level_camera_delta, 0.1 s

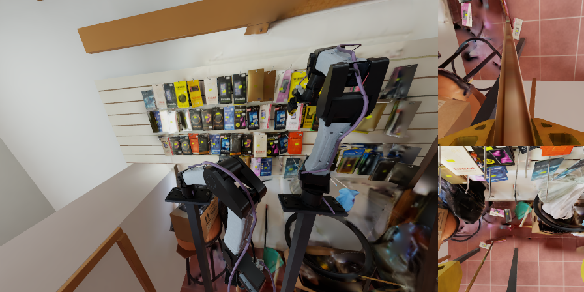R 408 101 635, 6 87 49, 99 1 -14, 82. L 22 662 276, 4 98 18, -21 19 -96, 22. Camera 672, -3 36 93, 100 7 0

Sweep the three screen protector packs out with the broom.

R500500500500500500501 L470484492500494515478
